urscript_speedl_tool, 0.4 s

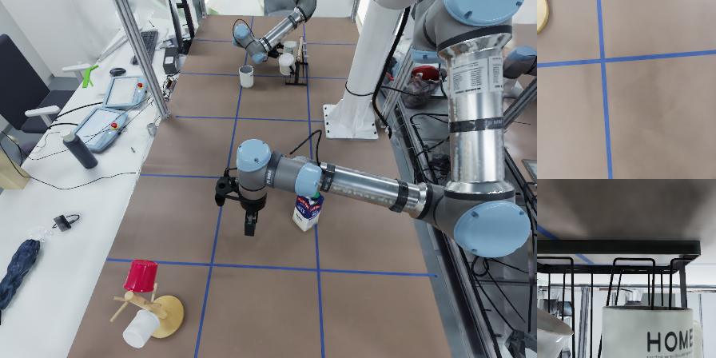R 109 914 1609, 98 17 -15, 15 -1 99, 87. L -47 776 396, -4 100 -3, 11 4 99, 88. Camera 1028, 0 81 58, 100 0 0

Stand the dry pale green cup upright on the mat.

speedl(in_tool([-0.002, -0.001, 0.031, 0.00, 0.00, 0.00]), a=5) # right
rq_move(0) # right
speedl(in_tool([0.000, 0.000, 0.000, 0.00, 0.00, 0.00]), a=5) # left
rq_move(0) # left
